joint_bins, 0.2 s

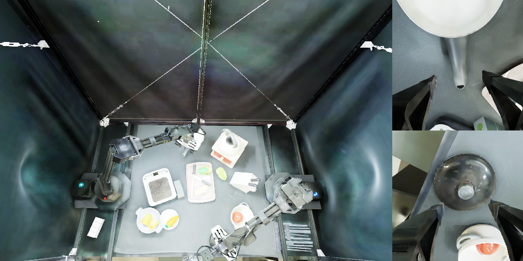R joints 34 21 2 0 66 5, -249 -113 72, 0 1 -100, 86 51 0, 59. L joints 30 28 -5 1 67 -31, 229 72 59, 0 1 -100, -50 -87 -1, 59. Camera -248 43 1250, 45 -2 -89, 0 -100 3

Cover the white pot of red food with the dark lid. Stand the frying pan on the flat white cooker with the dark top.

128 128 128 128 128 128 255 130 134 120 128 134 127 255
